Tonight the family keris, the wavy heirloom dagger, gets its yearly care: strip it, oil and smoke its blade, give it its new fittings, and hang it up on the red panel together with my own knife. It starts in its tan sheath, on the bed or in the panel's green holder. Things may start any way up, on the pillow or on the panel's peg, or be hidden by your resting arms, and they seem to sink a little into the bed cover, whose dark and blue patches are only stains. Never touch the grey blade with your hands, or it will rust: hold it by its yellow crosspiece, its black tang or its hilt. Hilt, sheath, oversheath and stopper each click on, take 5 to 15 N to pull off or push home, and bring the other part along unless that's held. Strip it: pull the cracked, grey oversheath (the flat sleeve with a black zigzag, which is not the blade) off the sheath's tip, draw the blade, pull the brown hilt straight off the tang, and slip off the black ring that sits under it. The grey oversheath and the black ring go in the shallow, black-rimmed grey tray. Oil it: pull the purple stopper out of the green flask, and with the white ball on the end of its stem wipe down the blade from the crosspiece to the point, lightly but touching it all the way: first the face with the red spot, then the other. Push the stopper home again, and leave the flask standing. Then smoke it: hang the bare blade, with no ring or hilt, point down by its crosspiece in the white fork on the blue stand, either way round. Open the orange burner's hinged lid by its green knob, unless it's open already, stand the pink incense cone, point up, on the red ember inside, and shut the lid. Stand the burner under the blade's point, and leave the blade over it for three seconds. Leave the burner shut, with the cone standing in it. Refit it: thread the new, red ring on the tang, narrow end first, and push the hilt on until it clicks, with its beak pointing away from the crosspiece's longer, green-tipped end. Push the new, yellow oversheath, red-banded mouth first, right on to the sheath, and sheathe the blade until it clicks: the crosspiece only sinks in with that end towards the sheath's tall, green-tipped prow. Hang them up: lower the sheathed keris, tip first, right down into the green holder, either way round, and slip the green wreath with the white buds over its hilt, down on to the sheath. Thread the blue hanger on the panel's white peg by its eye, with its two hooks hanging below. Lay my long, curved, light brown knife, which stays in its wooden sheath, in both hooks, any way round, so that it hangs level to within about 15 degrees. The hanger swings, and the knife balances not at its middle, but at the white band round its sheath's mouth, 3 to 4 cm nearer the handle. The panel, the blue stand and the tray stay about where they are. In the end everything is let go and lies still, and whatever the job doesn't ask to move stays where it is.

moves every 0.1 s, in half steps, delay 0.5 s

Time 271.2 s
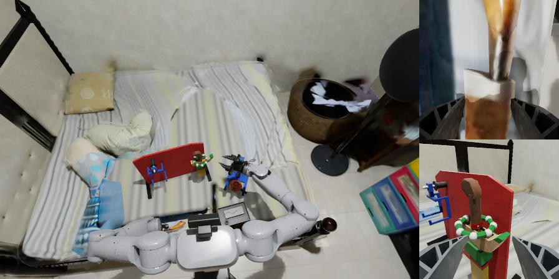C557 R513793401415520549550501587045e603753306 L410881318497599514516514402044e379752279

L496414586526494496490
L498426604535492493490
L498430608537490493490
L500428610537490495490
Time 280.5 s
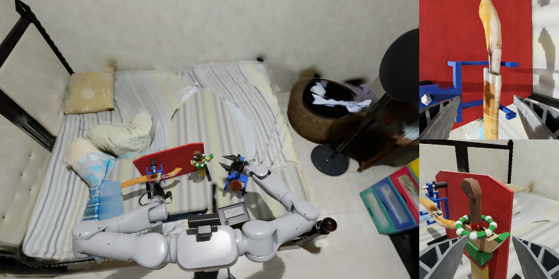C557 R513793401415520549550501587045e603753306 L417809370482554582509584447055e375730282

hold
hold
hold
hold
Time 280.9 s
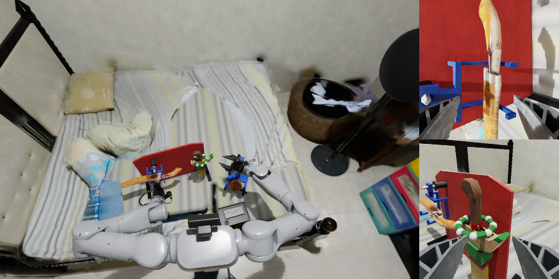C557 R513793401415520549550501587045e603753306 L417809369482554582509584447055e375730282

done
